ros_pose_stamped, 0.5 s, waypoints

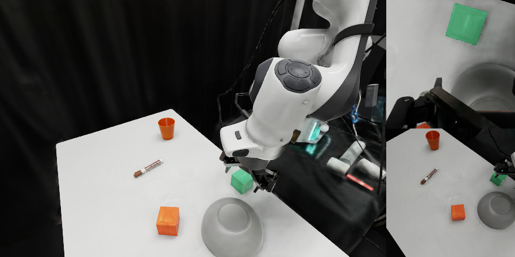R 399 106 119, -6 -23 -97, -35 92 -20, 85. Camera 705 357 554, -43 -71 -56, -85 53 -2
pose: {position: {x: 0.3987, y: 0.1059, z: 0.1189}, orientation: {x: 0.172, y: -0.978, z: 0.110, w: 0.052}}
gripper: {position: 0.0848}

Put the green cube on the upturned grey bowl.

pose: {position: {x: 0.3450, y: 0.0686, z: 0.1069}, orientation: {x: 0.087, y: -0.995, z: 0.034, w: 0.019}}
gripper: {position: 0.0843}
